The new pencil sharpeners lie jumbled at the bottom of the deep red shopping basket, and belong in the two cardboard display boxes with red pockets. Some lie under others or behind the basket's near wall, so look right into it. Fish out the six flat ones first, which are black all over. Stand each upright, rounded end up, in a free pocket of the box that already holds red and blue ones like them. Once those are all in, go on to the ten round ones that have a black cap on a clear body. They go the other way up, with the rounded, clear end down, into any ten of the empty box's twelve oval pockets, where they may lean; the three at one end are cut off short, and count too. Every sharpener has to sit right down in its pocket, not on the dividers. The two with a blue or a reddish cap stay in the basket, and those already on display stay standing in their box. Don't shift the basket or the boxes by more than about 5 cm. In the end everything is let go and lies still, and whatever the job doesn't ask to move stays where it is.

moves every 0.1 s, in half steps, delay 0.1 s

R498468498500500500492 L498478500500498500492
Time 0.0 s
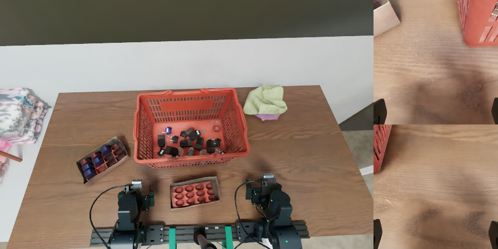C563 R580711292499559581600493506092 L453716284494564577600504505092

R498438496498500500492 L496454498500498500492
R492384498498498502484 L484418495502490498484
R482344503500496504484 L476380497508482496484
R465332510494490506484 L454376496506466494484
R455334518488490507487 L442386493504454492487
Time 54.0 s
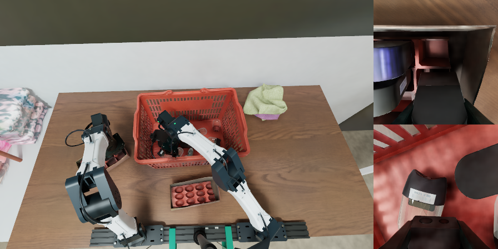C563 R479725329470595489526519595037 L420716326490599512579500562036

R500498502502500500492 L496500504
R502500500500500500492 L498496504
R502500500500500500492 L498496504
L498496504
L498496504
L498496504
L498496504
L498496504
L498496504
L498496506
L500496504
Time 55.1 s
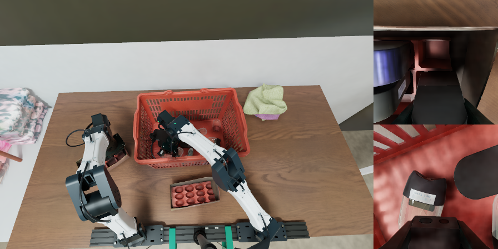C563 R479724329470595489525519595037 L420717326491599512579500562036

L500496502
hold
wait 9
R500472500500502500490 L498504502
R500446500500506500490 L498510502
R494404504498522506490 L498514504
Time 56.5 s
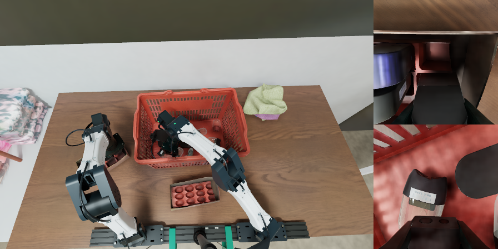C563 R480724328471595488526520595037 L419717326490599512579501562036

R486376509495538512490 L498518504498500500490
R484368507487560517490 L500518500
R480368505483578523490 L500516500
R484376499473588525490 L498510502498500500514
R486374497467594526490 L498510502498500500508
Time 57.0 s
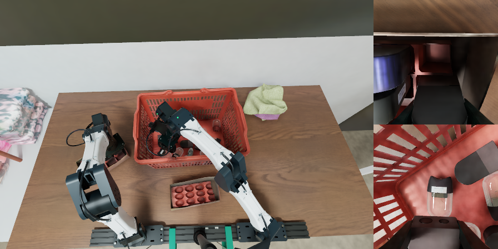C563 R477704329462592492548527583037 L419718327490599511579501562038

R490382494459594528490 L500510502
R490394494453592528490 L500508500
R490400490447590530490 L500480500
R490400490444590531490 L500454500
R493394484440586531490 L500416500504502502500
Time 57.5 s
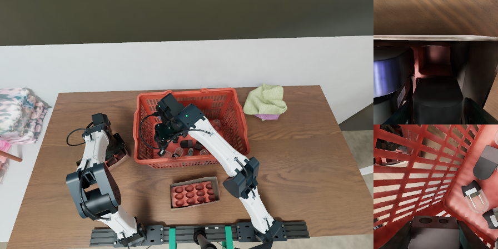C563 R473683328443582500576552540037 L419717327490599511579501562044

R493390480436584531490 L500390496506504504500
R493396472441572529490 L501358482513512515500
R494400466447564528490 L501330472523520525500
R498416458463546522490 L508320456528530535540
R498438450473530515490 L516324449528536541540
